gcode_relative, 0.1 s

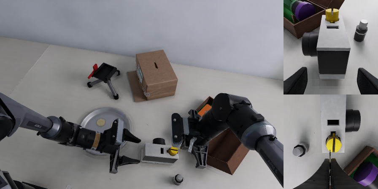R 248 -135 139, -7 27 -96, 98 22 0, 1. L 222 11 69, 19 -85 -49, -98 -21 0, 64. Camera 1 -67 688, 58 15 -80, 25 -97 0

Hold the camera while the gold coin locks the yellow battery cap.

T1 G91 G1 X0.0 Y0.0 Z0.0 A0.0 B0.0 C0.0 S0.0
T2 G91 G1 X0.1 Y-1.6 Z-1.0 A0.0 B0.0 C0.0 S64.3
